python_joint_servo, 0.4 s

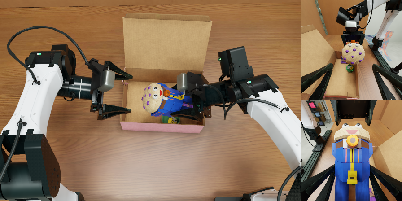R joints 15 88 61 -39 -57 -59, 281 -34 200, 2 87 -50, 100 -4 -3, 66. L joints 1 101 78 -82 74 103, 290 92 243, -6 -96 -26, -100 5 4, 87. Camera 23 42 902, 35 -1 -94, -3 -100 0
right.servo_j([0.259, 1.534, 1.072, -0.688, -1.001, -1.031])
right.gripper.move(0.066)
left.servo_j([0.020, 1.767, 1.360, -1.425, 1.289, 1.795])
left.gripper.move(0.087)

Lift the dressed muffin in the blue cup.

right.servo_j([0.257, 1.534, 1.072, -0.691, -1.001, -1.034])
right.gripper.move(0.025)
left.servo_j([-0.013, 1.719, 1.303, -1.267, 1.292, 1.647])
left.gripper.move(0.088)
